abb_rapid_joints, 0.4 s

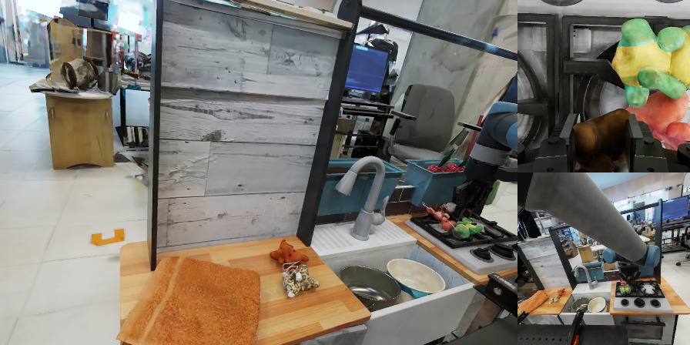R joints -217 -28 69 -131 -90 143, 701 -355 185, 1 -1 -100, 0 100 -1, 28. Camera 266 489 490, 85 -39 -35, -36 -92 15
MoveAbsJ [-216.6,-28.4,68.7,-130.7,-90.0,143.3], vmax, fine, tool0;
g_MoveTo 27.6;

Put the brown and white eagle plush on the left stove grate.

MoveAbsJ [-216.7,-27.8,68.7,-130.9,-89.9,143.4], vmax, fine, tool0;
g_MoveTo 47.7;
